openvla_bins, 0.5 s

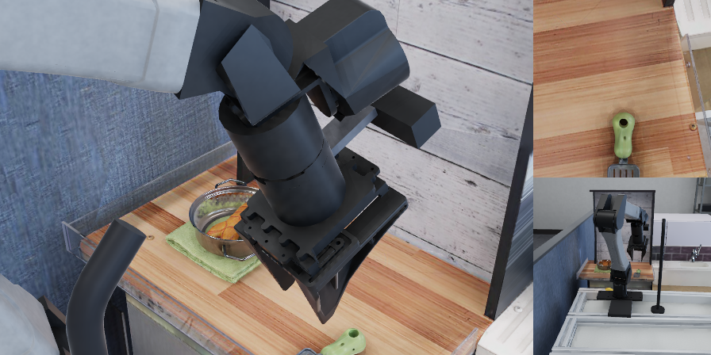R 30 95 602, 34 60 73, 61 44 -65, 46. Camera 515, 0 -83 -55

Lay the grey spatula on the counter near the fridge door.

done
